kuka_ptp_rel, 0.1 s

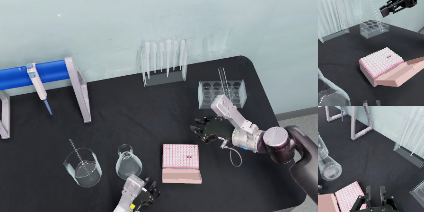R joints 32 65 -41 -97 54 22 26, 513 -205 172, 58 64 -51, 75 -67 1, 20. L joints -6 23 46 -103 -21 27 6, 400 -42 40, 66 -58 -48, -66 -75 -1, 17. Camera 88 -24 1103, 48 -7 -88, -15 -99 0

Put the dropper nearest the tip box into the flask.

R: PTP_REL {A1 0.54, A2 -0.83, A3 -0.07, A4 0.24, A5 -0.02, A6 0.37, A7 -0.35}
R: GRIP(18.9)
L: PTP_REL {A1 0.28, A2 0.54, A3 -0.29, A4 -0.55, A5 -0.12, A6 0.09, A7 -0.04}
